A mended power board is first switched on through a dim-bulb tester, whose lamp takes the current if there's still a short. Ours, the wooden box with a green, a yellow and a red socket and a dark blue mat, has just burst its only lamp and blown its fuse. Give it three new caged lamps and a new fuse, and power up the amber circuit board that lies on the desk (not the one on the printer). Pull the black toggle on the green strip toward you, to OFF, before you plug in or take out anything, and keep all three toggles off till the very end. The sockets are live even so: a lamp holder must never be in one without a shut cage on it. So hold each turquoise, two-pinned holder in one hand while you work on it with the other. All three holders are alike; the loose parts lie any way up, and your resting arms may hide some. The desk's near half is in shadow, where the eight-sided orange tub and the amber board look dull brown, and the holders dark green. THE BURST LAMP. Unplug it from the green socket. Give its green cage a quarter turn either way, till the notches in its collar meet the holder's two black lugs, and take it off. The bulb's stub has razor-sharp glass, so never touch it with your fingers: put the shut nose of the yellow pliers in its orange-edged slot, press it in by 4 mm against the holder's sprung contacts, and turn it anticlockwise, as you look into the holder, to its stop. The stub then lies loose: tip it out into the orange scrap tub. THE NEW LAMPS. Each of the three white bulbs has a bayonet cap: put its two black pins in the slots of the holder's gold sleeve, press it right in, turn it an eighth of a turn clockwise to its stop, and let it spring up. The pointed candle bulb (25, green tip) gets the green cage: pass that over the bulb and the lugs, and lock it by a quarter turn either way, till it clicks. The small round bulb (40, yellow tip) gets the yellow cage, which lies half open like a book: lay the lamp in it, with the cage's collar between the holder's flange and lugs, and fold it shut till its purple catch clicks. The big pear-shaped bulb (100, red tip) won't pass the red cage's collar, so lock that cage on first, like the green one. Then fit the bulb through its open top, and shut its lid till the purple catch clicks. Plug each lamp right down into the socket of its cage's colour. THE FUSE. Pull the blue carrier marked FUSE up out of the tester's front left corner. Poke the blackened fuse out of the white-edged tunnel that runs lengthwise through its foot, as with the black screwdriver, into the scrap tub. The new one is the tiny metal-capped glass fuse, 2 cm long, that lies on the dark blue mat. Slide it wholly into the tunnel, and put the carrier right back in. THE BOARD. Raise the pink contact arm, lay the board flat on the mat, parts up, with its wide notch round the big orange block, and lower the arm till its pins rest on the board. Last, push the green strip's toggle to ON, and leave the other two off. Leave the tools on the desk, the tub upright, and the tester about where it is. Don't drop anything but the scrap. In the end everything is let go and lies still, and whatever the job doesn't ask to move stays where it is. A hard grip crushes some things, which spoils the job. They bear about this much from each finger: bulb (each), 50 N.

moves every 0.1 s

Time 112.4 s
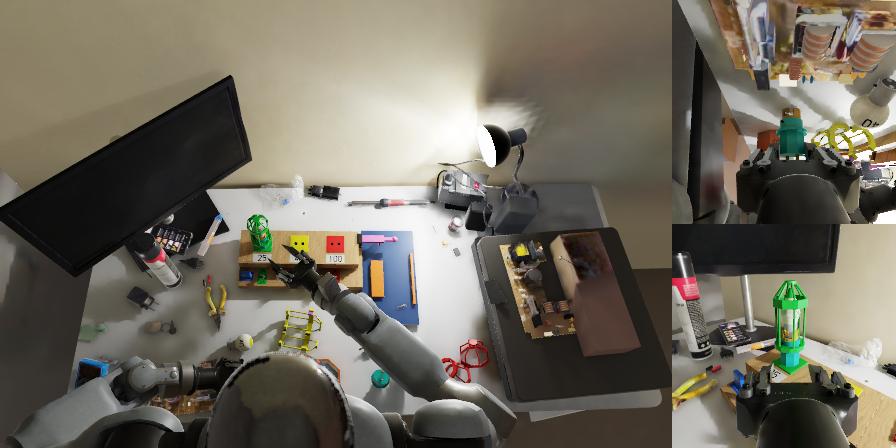C563 R466808382432531567570500571051e582774269 L465817302585551513485500599034e353721239

L500500499500500500468
L500500499500500500468
hold
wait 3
R498502485500494496514 L500487500
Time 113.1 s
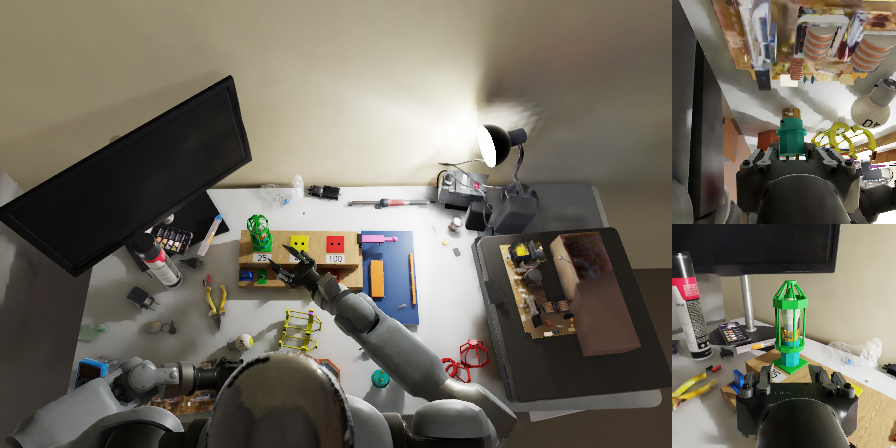C563 R466808381432532566569500572053e583774269 L465816302585551513485500599034e353720240

R496504470501488492514 L500474500
R497502476501490493511 L502476502
R496501475501490493500 L503474500
R494503468502487491500 L501467500e489445544
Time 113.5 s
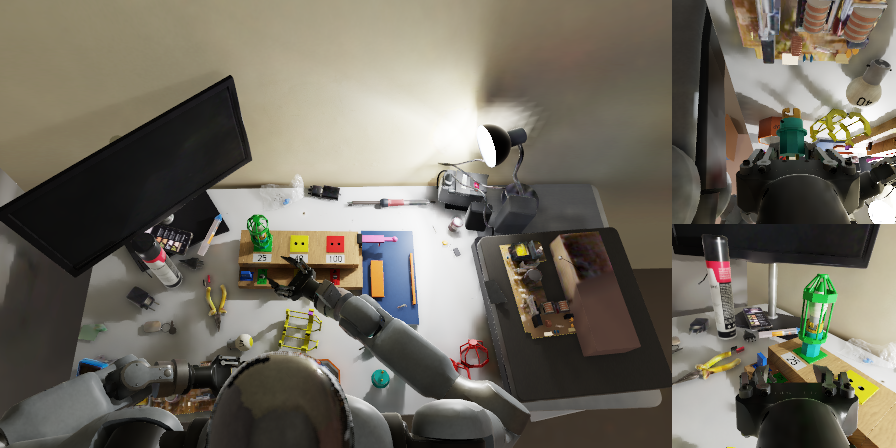C563 R464810370427539555557492582065e589770271 L464807303585552513484500599034e350706248

R496502475502490494500 L501472501e492452542
R497501478501491495500 L499474496
R497503475501490493500 L494469495
R496503473502489493500e508494503 L492465497e518429559
